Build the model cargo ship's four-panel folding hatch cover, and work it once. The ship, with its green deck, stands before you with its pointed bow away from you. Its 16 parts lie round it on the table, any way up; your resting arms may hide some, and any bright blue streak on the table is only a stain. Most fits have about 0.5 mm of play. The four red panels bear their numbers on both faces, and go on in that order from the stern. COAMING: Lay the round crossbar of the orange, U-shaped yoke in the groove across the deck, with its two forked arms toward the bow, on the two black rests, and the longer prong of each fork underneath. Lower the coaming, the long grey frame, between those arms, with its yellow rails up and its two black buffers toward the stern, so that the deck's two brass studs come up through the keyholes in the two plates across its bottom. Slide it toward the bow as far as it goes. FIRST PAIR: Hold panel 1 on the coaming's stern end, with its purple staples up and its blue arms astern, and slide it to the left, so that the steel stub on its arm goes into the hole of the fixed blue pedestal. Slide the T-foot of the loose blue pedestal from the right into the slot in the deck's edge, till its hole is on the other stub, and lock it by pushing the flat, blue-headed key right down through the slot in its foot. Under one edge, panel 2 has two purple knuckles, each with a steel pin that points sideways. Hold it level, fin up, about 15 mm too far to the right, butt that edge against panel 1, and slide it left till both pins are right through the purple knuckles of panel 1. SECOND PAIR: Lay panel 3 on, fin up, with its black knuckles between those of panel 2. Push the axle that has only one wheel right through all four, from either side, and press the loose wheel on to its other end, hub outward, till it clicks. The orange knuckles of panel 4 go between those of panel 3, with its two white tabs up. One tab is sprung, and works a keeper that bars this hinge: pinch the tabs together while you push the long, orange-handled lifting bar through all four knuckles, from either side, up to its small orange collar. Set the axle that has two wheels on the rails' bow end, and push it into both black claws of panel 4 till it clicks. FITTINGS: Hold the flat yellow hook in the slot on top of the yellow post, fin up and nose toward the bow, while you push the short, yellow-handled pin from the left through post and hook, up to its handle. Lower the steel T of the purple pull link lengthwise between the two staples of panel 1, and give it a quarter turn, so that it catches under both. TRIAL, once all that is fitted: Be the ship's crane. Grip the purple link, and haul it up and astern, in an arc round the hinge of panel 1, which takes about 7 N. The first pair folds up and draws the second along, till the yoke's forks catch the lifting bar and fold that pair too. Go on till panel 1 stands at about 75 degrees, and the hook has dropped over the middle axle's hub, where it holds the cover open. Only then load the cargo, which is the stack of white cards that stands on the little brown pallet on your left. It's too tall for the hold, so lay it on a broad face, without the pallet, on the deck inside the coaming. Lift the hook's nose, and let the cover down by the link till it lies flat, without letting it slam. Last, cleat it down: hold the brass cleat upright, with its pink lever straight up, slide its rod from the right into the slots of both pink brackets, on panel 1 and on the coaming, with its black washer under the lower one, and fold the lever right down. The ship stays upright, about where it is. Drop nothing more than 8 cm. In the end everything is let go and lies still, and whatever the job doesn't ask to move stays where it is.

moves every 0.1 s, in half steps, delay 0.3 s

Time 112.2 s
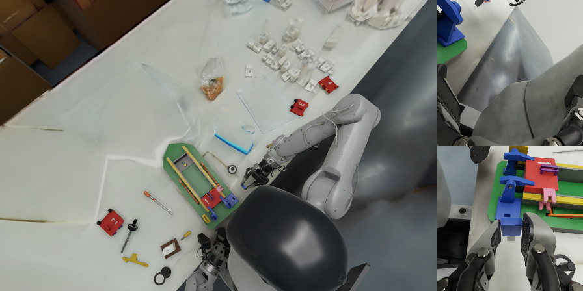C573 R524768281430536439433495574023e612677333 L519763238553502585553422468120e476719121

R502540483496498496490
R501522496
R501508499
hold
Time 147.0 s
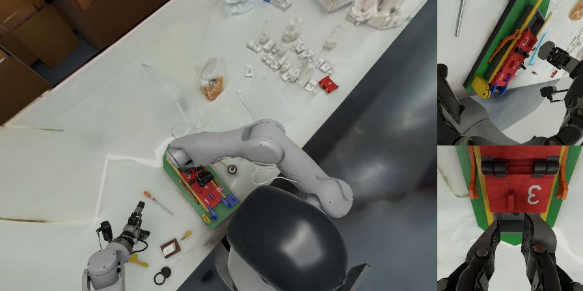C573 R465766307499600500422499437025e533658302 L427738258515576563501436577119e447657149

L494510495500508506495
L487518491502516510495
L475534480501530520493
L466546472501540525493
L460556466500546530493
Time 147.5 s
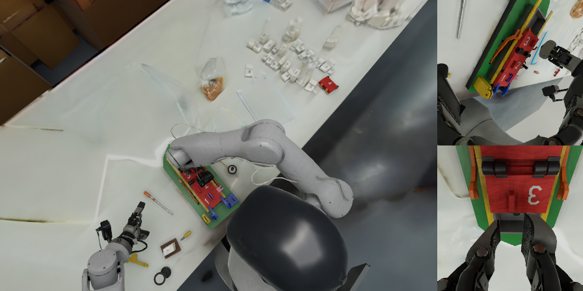C573 R465766307499600500423499437025e533658302 L427739257515576563506436576117e447658150

L457562464500550533493
L457562464500552533493
L457562464500550533493
L457562464500550533493
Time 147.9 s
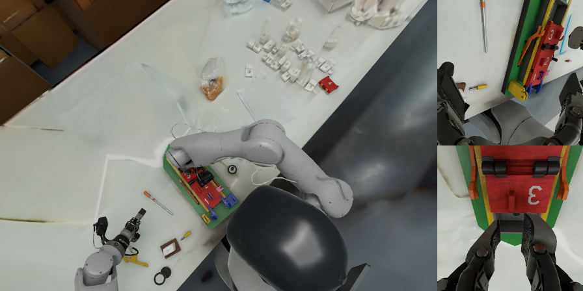C573 R465766307499600500423499437025e533658302 L421747252519578560541438567108e444659154

L456560465500552533493
L455560467502552534493
L455560467503550532493e484538518
L459560465501550531493e485544511
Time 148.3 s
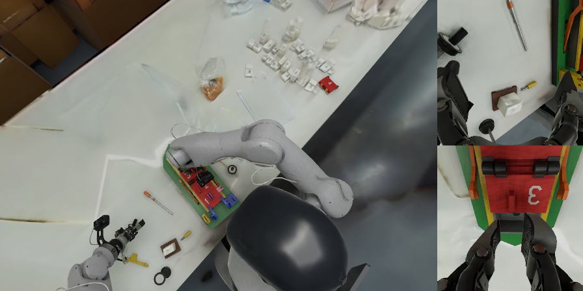C573 R465766307499600500423499437025e533658302 L414759245521582553577452542099e440663161

L457558467503550532493
L460556469504548531493
L460556469503546530493
L468548473501540525493
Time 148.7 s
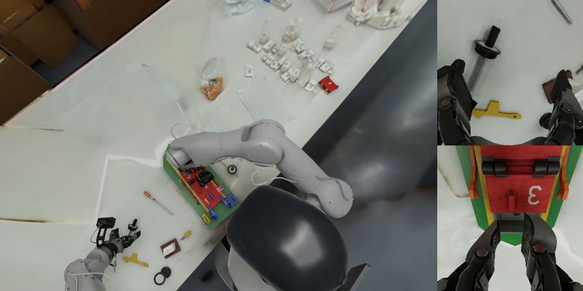C573 R465766307499600500423499437025e533658302 L407771237520586547596474507089e437669165

L475538480501532520493
L482526487502522513493
L487518491500514508493
L493508496500506506493
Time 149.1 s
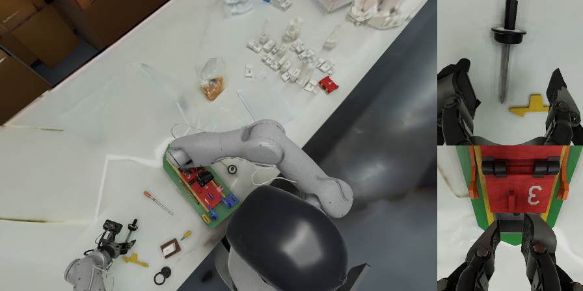C573 R465766307499600500423499437025e533658302 L400782230516589543597494475080e436676167

L499502501501502501493
L501500501500500500493
L500500500500500500493
L500500500500500500493
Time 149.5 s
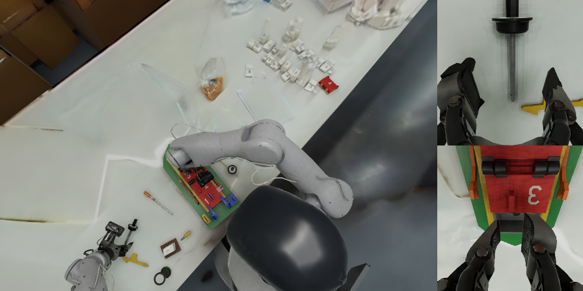C573 R465766307499600500423499437025e533658302 L398785228515590542594500467071e435679167

L500500500500500500493
L500500500500500500493
L500500500500500500493
L500500500500500500493
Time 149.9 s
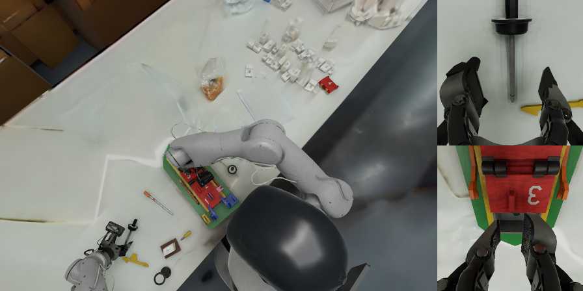C573 R465766307499600500423499437025e533658302 L398785228515589542594500467061e435679167

L500500500500500500493
L500500500500500500493
L500500500500500500493
L500500500500500500493
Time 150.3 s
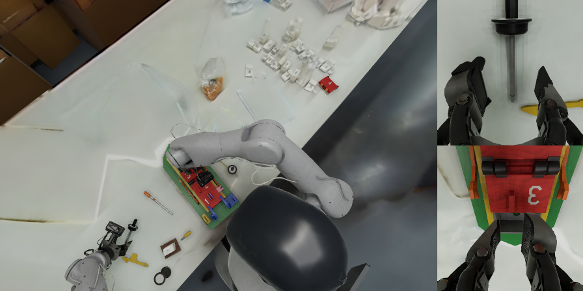C573 R465766307499600500423499437025e533658302 L398785228515589542594500467052e435679167

L500500500500500500493
L500500500500500500493
L500500500500500500493
L500500500500500500495
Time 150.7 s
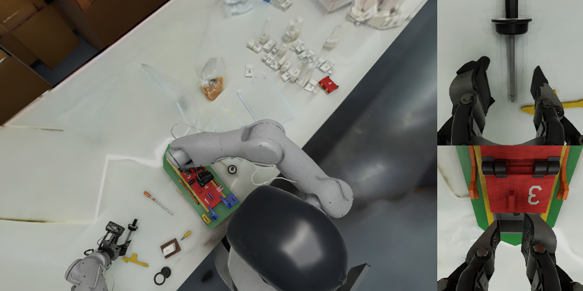C573 R465766307499600500423499437025e533658302 L398785228515589542594500467043e435679167

hold
hold
hold
L503516506
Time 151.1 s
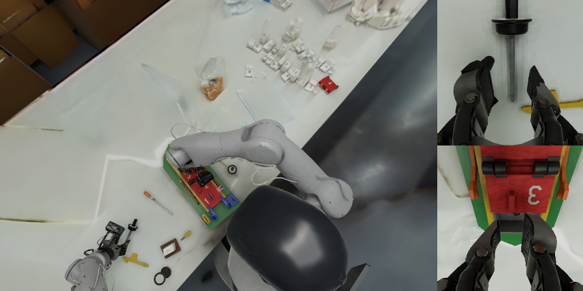C573 R465766307499600500423499437025e533658302 L398785228515589542594500467035e435679167

L505532513500502500500
L509540517
L508540515
L508534512
L506528514
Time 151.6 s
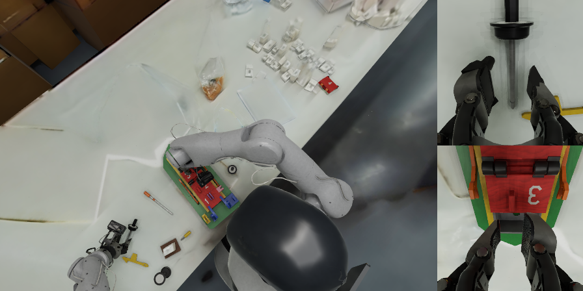C573 R465766307499600500423499437025e533658302 L398789230515589542594500466035e435681169

L503514508e498504523
L502504504e499498516
hold
hold
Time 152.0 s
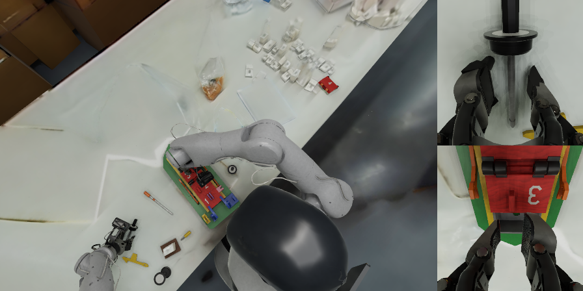C573 R465766307499600500423499437025e533658302 L400795232515589542594500466035e434684173

hold
hold
L499500501500500500465
L499500501500500500465
L500500500500500500478
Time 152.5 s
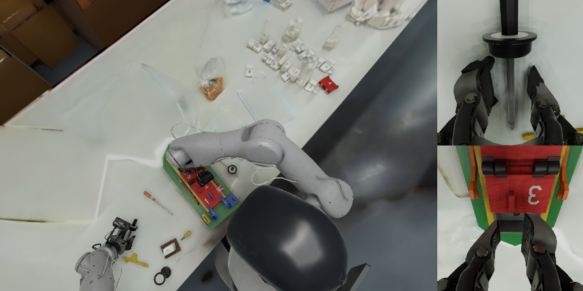C573 R465766307499600500423499437025e533658302 L400795232515589542594500466035e434684175

L501500499500500500493
L501500499500500500492
L501500499500500500492
L501502499
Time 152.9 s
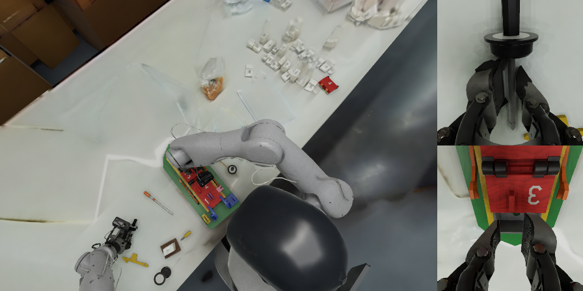C573 R465766307499600500423499437025e534657302 L399795233515589542594500466008e434683174

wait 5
R504490501495500509507 L501484499
R509482502487498518507 L503466500
R522464506476496532505 L513446515501500496492
R529450507467494543500 L527436527502498491492
R534440510461494548500 L562438551505496483492
R536438514460494553500 L589444568506492476492
R540438515459494554500 L607446576506494470492
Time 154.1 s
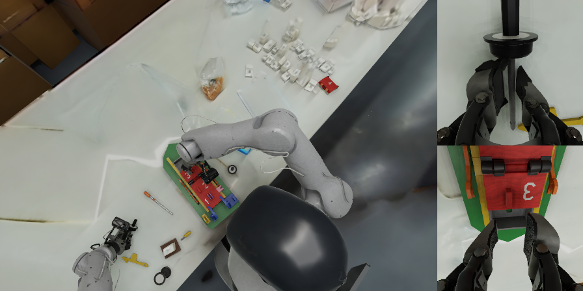C573 R467761306482598487427478435031e545653310 L402789233517589541594497466008e434679172

R539438517459494554500 L607446576504494471492
R537442515458494551500e611546550 L607448576506494473492
R537444515460494550500e594554540 L608448574506496473492
R514472499470496535500 L608448574504494471492
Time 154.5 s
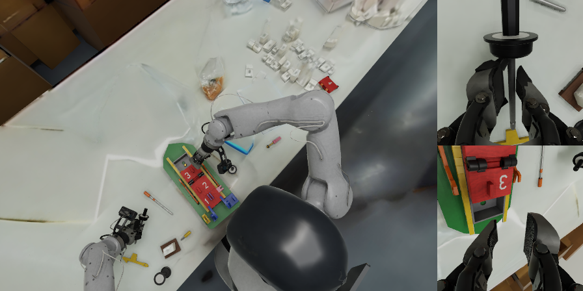C573 R472748307450577459449436442031e570653326 L420778246530584545594481472008e435673173

R489498482478500524500 L610446576504494471492
R477510471489500512500 L610446576504496471492
R479516475 L608446574504496471492e499502518
R485508484 L607448573506494473492e498510514
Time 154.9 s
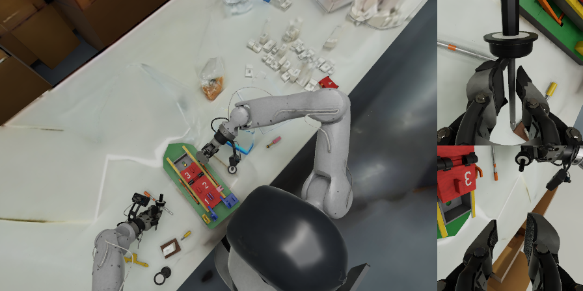C573 R476738307433546441475412459031e585662334 L442767261544574550590463476008e436668178

R495504493 L608448572507494471492
L593456561505496474492
L577464552505498480492
L551474536504498487492
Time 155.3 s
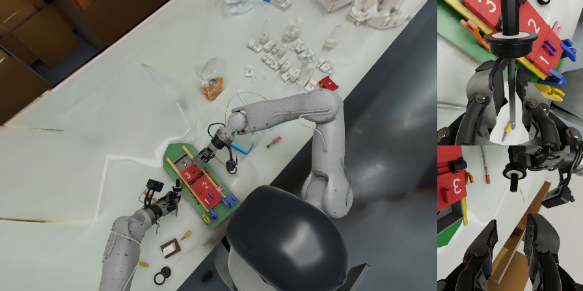C573 R473740303432542440478410462031e582665335 L463757276555563555582446480008e437668183

L538480524502498491492e499510507
L518488513e499510499
L509492505
L500496503
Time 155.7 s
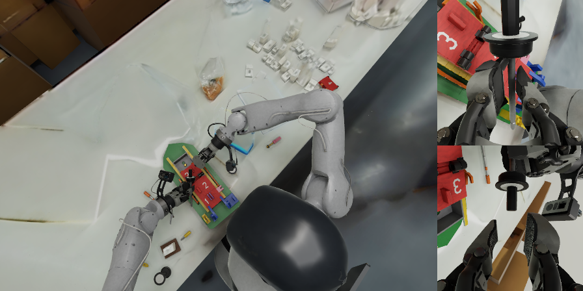C573 R473740303432542440478410462031e582665335 L476750285561555557575437481008e437668188

L500496503
L500494503
L500494503
L500494503
L500494503
L500494503
L500494503
L500496503
hold
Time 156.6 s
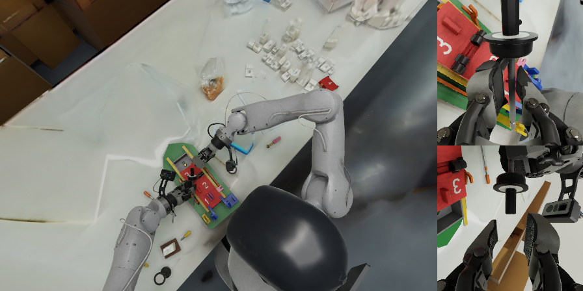C573 R473740303432542440478410462031e582665335 L478750286561554558574436481008e437669187

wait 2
R488506489
R476514478500498500500
R473520470
R475520471
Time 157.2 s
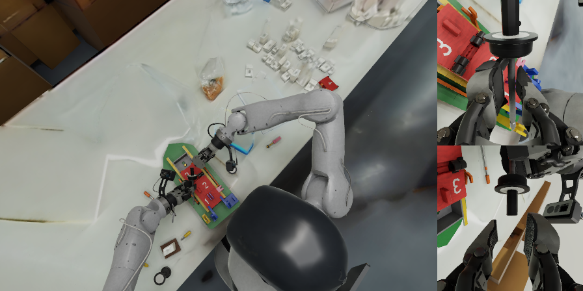C573 R473740303432542440478410462031e581665335 L478749286561553558574436480008e437669187

R479516475
R482514478
R490508488
R495504493
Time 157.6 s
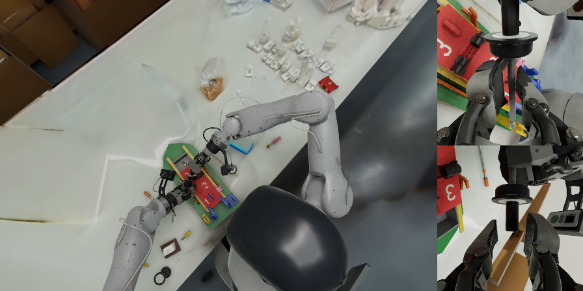C573 R468743299432542440479410462031e575667334 L478749286561553558574436480008e437669187

hold
hold
R500500497500500500468
R500500497500500500468
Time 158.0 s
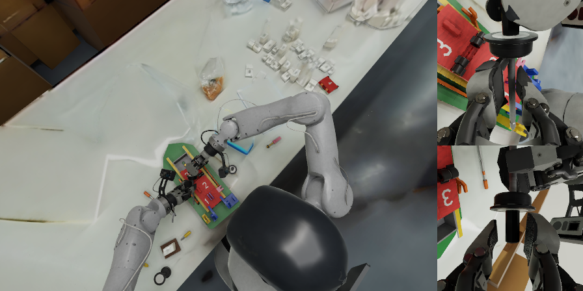C573 R466744297432542439478410462031e573667334 L478749286561553558574436480008e437669188

R501500499500498500481
R501500499500498500484
R501500499500500500484
R501502499500500500484
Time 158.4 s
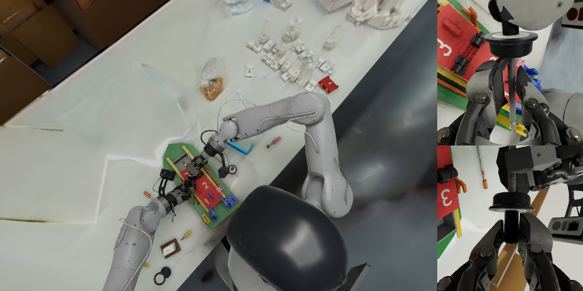C573 R466744297432542439479410462016e573667334 L478749286561554558574436480008e437669188

hold
R501500499
hold
hold
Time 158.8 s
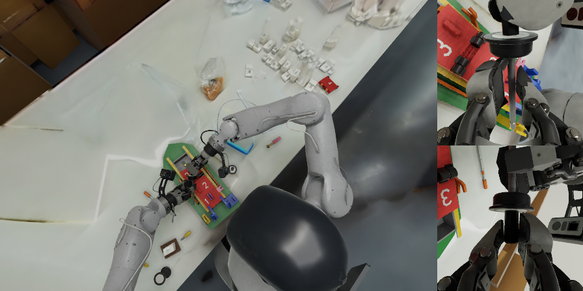C573 R466744297432542439479410462016e572667334 L478749286561553558574436480008e437669188

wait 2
L500500500500500500518
L500500500500500500518
L500500500500500500515
hold
L490494491
L479484481
L468478473
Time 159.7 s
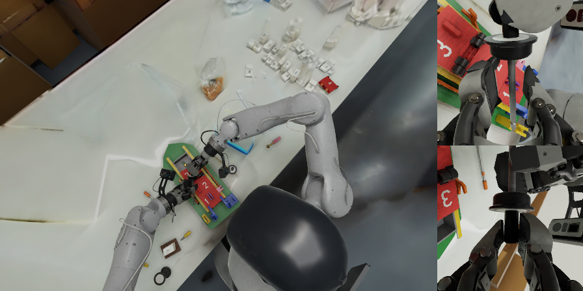C573 R466744296433542439479410462016e572667334 L478749286561553558574436480025e437669187

L465474470
L468478476
L475482480
L485492489e498506479
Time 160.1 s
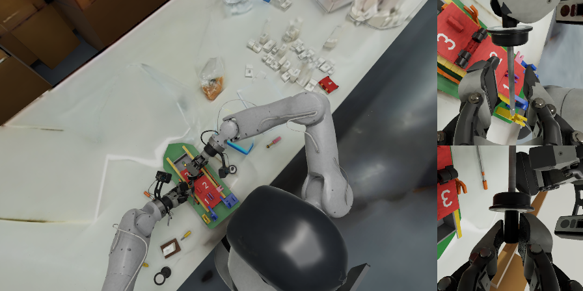C573 R466744296433542439479410462016e572667334 L474745282562553558574436480025e437667183

L493498496e498510487
L500502500
L499504499
L499504499
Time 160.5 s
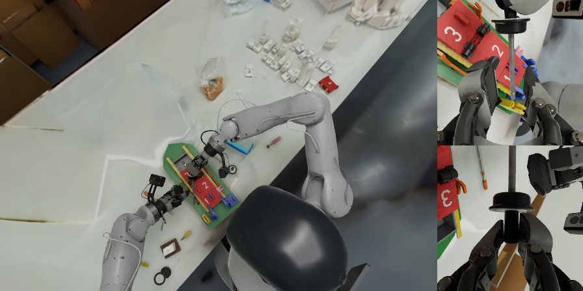C573 R466744296432542439479410462016e572667334 L470742279562553558574436480025e437666178

L499504499
L499504499
hold
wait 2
Re481480488
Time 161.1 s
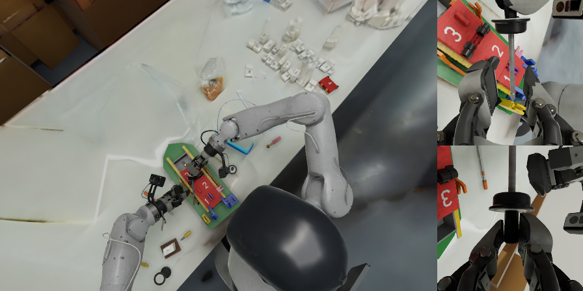C573 R466744296432542439479410462016e572667334 L470742279562553558574436480025e437667178

Re462462473
Re452454464
R501504499e449456461
R501506499e455466464
R501506499
R501504499
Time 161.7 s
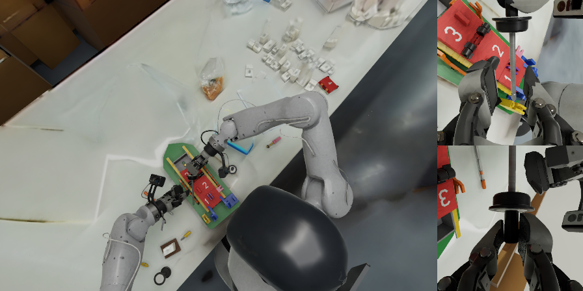C573 R466744297432540439479409463016e566661330 L470742279561553558574436480025e437667178

hold
hold
hold
hold
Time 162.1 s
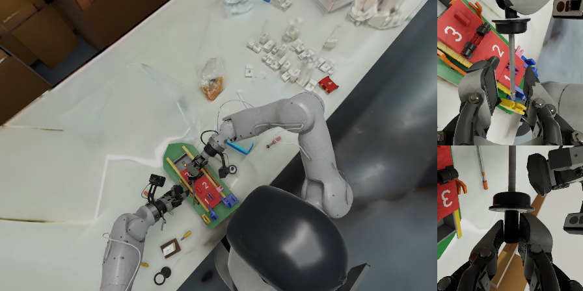C573 R466744296433542439479410462016e562657326 L470742279561553558574436480025e437667178

R513504515494506497490 L509482505499502504512
R527508533491514495490 L519466509500504508512
R554514566483528489490 L541432524505510515508
R570518586477538487490 L554414530502512521500
R584524604474544484490 L581422547504518531500
R588524608472546483490 L600444556506522541500
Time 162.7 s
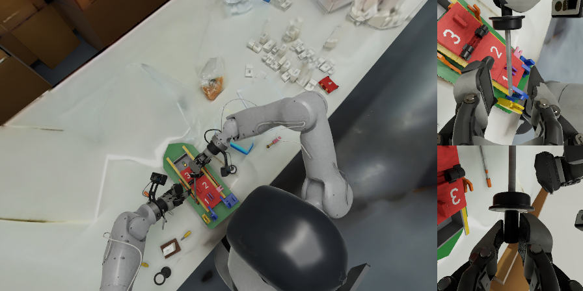C573 R469745301430541442474409468016e566658327 L472738281560556557577439480036e438663179

R591522611471548484490 L611498556505526542500e534458585
R590522609472548486490 L607540555505526542500e534480602
R590522609472548486490 L598578547502522534500
R590522606472548486490 L591594540503520530500
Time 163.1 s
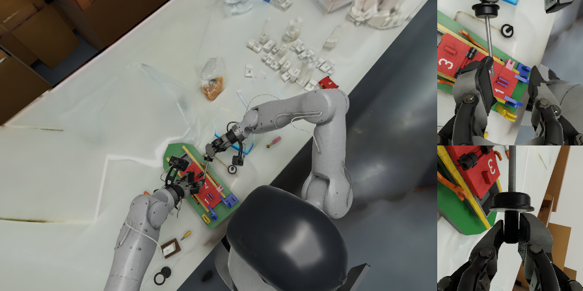C573 R486751322419540458457410495016e582660332 L487728290550569552586460469037e444652188

R590522606472546486490 L572610534501516525500
R587522604472544486490 L565616527500514521500
R572518590478538488490 L551620522499510518500
R560514574483532489490 L546620518499510516500
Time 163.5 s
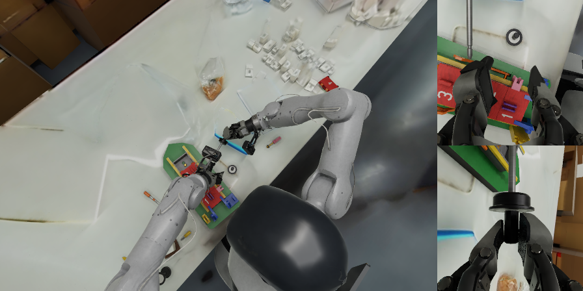C573 R505757344413544478451417528016e599662332 L505744300538579548589484457037e451652209

R542510549488522492490 L536602514499508510500e527566563
R530506533493514496490 L529586510500506508500e522560547
R515502514496506499490 L519558509500504506500
R506502505 L517540502499504504500
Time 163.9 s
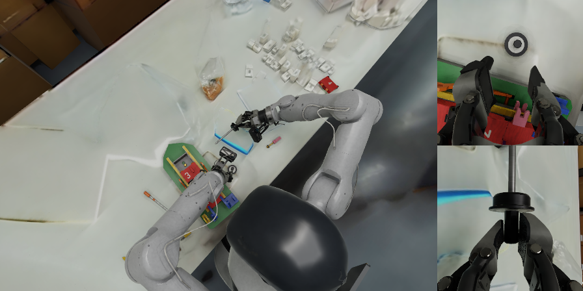C573 R520761361413549493455428552016e607663331 L515768305531583546587496450037e459661227

L507518504
L504506501
hold
hold
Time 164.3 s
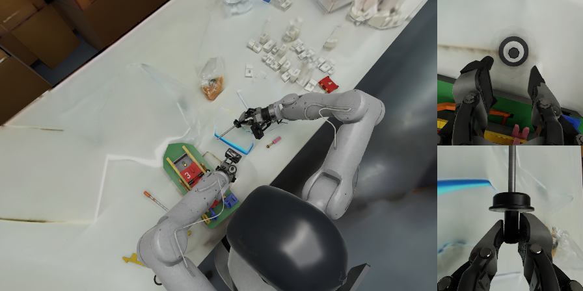C573 R523761365414550496456429556016e608663331 L518779306528585545585499448037e462669233

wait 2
L507516507
L512530514
L515538514
L513538515
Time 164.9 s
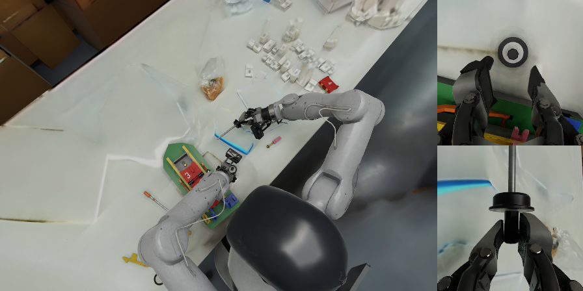C573 R523761365414550496456430556016e608663331 L518780307528585545585500448037e463670234

L512534514e502542510
L510528512e497540506
L507514507
L503504503
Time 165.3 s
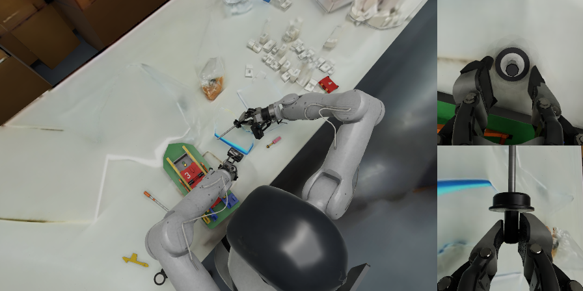C573 R523761365414550496456430556016e608663331 L521786310528585545585500448037e466676237

hold
hold
L501500499500500500463
L500500500500500500463
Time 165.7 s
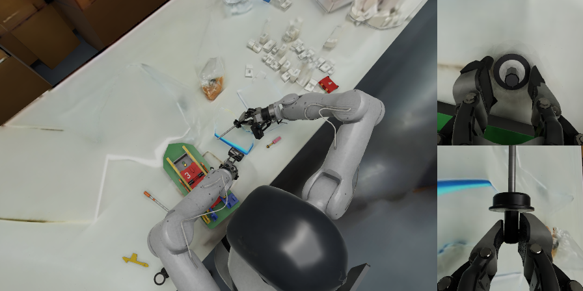C573 R523761365414550496456430556016e608663331 L522789311528585545585500448037e465680238

L501500499500500500476
L501500499500500500485
L501500499500500500485
L501500499500500500485
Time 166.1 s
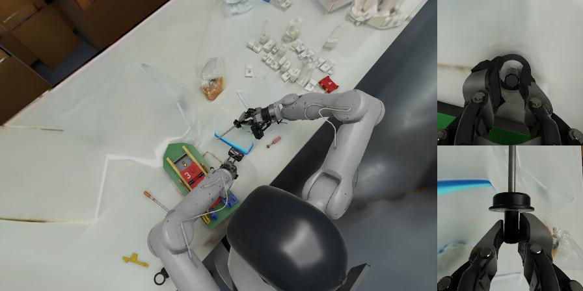C573 R523761365414550496456430556016e608663331 L522789311528585545585500448016e465680238

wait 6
L500482500
L500466500
L489442501500494492490
L477430495498488485490
R493506480 L448424485496474469490
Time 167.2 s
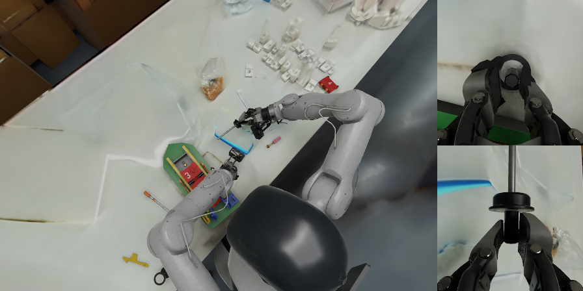C573 R523761365414550496456430556016e608663331 L522788310528585545585499448016e464679237

R487512461 L432422473494464456490e407496404
R473524423 L418430468491458451490e406510390
R463532398 L425438467491458448490
R459538376 L422450467491456448490
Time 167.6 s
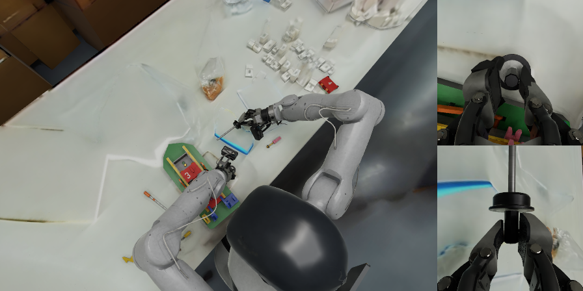C573 R522762362414550496457429556016e608663331 L516774307536581546589483458016e455674227

R459540376 L421456465491456448490
R466544398 L421464465491458448490
R471546425 L421470465492458449490
R480542457 L419476464491458448490
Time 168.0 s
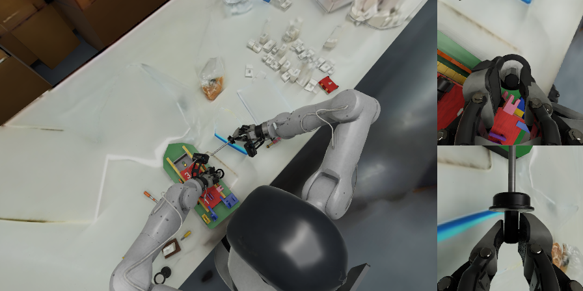C573 R514769344413550497457429555016e605665332 L501761301550568553585448488016e440677205

R488536475 L420480462491458448490
R495522490 L418486465489458450490
R498508496 L419490464489458450490
L418498463491458448490
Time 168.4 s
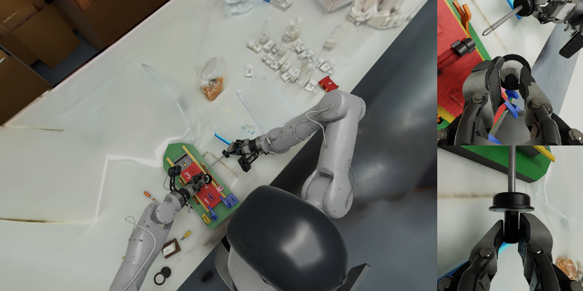C573 R509777331413550496457429556016e599671336 L484754294555552565559420514016e434682186

L418504463491458448490
L419516464491458451490
L422520464491460454490
L435526468491466459490
